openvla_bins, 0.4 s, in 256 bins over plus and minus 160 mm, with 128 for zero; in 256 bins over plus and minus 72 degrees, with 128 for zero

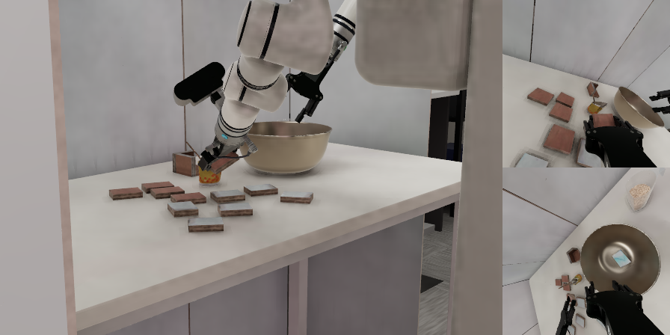R 84 -125 1471, -54 84 6, 80 50 33, 52. L -59 -22 1314, -18 31 93, 79 -52 32, 56. Camera 326, 0 -98 -21

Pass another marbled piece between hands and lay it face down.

138 178 175 180 95 95 207 107 155 140 97 134 155 204
